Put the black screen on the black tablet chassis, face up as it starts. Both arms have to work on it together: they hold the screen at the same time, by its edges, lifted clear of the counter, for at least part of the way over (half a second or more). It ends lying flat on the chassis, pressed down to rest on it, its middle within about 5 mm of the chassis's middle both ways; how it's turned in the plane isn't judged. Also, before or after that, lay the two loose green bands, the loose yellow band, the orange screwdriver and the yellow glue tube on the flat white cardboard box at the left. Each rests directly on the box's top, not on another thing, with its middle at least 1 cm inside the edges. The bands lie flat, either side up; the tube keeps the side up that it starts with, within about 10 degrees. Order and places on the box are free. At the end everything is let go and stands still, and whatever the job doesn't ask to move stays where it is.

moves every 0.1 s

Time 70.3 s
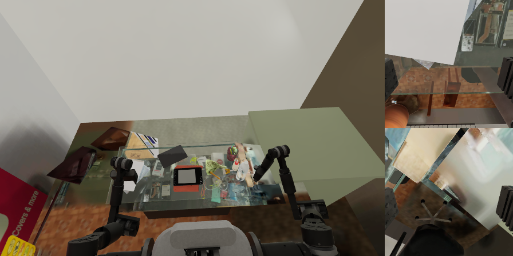C551 R602800385500600500572500569081e636771320 L387798377500600502600500503081e388781310

L500500500500500500477
L498498501500500500477
L498498501500500500490
L498499501
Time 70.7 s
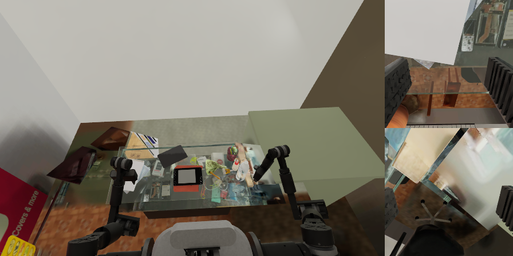C551 R602800385500600500572500569081e636771320 L387798377500600502600500503059e388781310

hold
L498499500
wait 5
L502500502e501500500
L507502507502501500500e502500501
L513504514504503500500e503500501
L521506520505505499500e504499503
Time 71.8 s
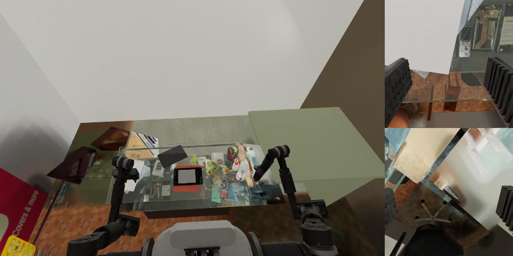C551 R602800385500600500572500569081e636771320 L390799382500600506600500500058e388780311

L529508526506507499500e507498504
L535510531507508498500e509498505
L543511535508509497500e510497506
L550511537509510497500e511497507
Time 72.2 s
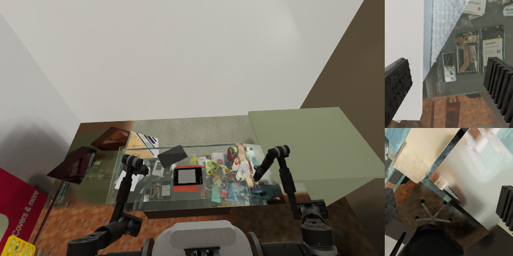C551 R602800385500600500572500569081e636771320 L405804396504598518599498489058e392780313

L558510537511511497500e512497507
L565510536512512497500e513497507
L570510534512513496500e514496507
L576509532512514495500e516495508
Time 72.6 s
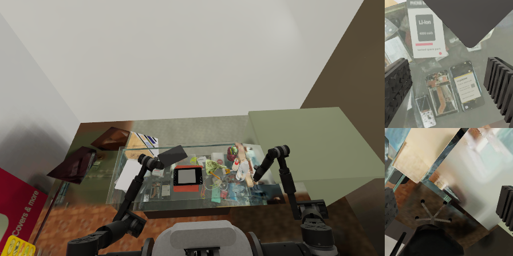C551 R602800385500600500572500569081e636771320 L432808413514593534595496470058e397778316

L581507528513514495500e517495508
L584505523513514494500e517494508
L586504517513515494500e517494508
L588502512513516494500e518494508
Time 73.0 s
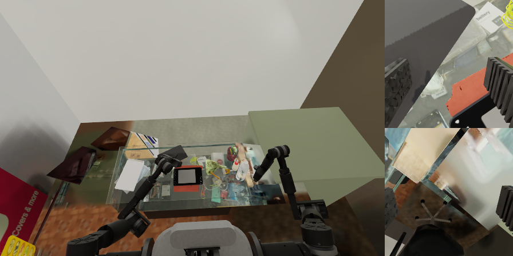C551 R602800385500600500572500569081e636771320 L467809425530582548587497450058e403776319

L588501505513516493500e518494507
L586499499513515493500e517494506
L583498493513515493500e517493506
L580497488512515493500e517493505
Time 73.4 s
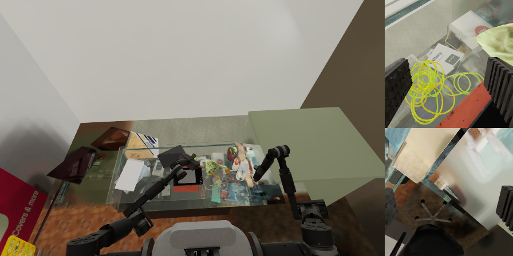C551 R602800385500600500572500569081e636771320 L503808425550568554573500432058e410773322

L574497483511514493500e517493505
L569495480511514493500e516494504
L563495477510514493500e515494503
L556495476509513493500e514494503
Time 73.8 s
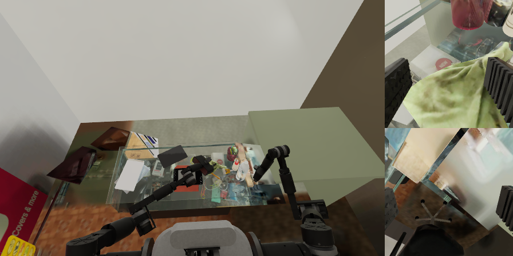C551 R602800385500600500572500569081e636771320 L531806419567552552558506419058e417771324

L549495475509511494500e513494503
L542495476508510495500e512495502
L536496477506510495500e511495502
L529496480505508496500e509495502
